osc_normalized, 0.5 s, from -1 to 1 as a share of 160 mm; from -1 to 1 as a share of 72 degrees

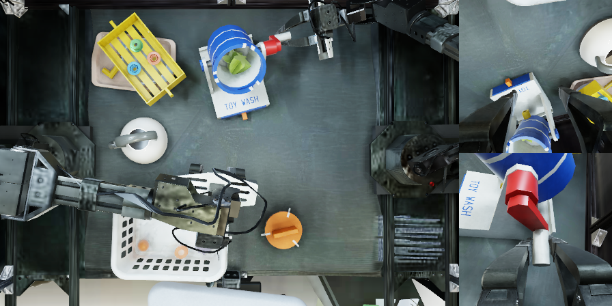R 294 -118 117, -11 86 -49, 94 25 22, 17. L -19 39 192, 24 7 -97, 11 99 10, 48. Camera 8 16 870, 1 -1 -100, 0 -100 1

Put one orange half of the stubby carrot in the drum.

[-0.144, -0.052, -0.032, 0.000, 0.000, 0.000, 1.00, -0.768, 0.329, -0.267, 0.047, 0.359, -0.191, -0.56]
